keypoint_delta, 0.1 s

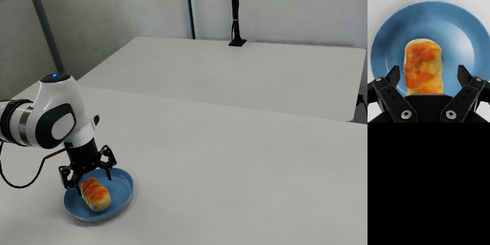R -341 690 760, -1 100 0, 83 1 56, 87. Camera 736, -7 55 83, 99 13 0

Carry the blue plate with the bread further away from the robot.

R470448494527507523512492491
